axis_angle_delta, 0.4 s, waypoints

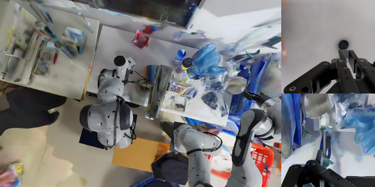R 341 -473 374, 49 0 -87, 0 100 1, 88. L 384 304 28, 0 0 -100, 0 100 0, 14. Camera 145 144 1326, 8 1 -100, 18 -98 0

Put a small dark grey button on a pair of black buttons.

right position: 0.0 -0.1 0.0
left position: -0.1 0.3 -3.0; rotation: 0.87 -0.48 -0.14 0.4; gripper: 0.0
